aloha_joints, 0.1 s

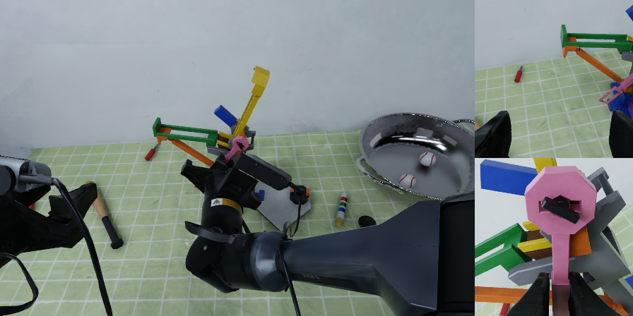R joints 64 123 -78 82 -60 -13, 392 61 161, 97 4 -24, -12 -80 -59, 10. L joints -11 34 -31 -4 24 4, 241 241 282, 90 -18 -40, -21 -98 -4, 59. Camera 13 14 547, 71 4 -70, 0 -100 -7
[-0.187, 0.591, -0.543, -0.061, 0.420, 0.065, 0.59, 1.109, 2.150, -1.361, 1.425, -1.051, -0.234, 0.09]

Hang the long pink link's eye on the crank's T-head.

[-0.187, 0.591, -0.543, -0.061, 0.420, 0.065, 0.60, 1.116, 2.154, -1.370, 1.494, -1.077, -0.427, 0.00]
